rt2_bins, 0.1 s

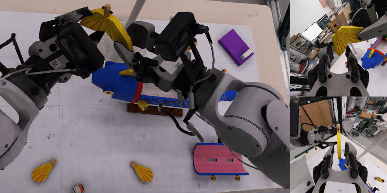R 393 70 334, 63 75 -22, 76 -65 -4, 34. L 428 125 314, 76 -64 -5, -57 -64 -51, 36. Camera 147 199 852, 26 -28 -92, -8 -96 27

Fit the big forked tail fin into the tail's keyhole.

0 129 129 128 128 128 128 194 128 128 128 128 128 128 255
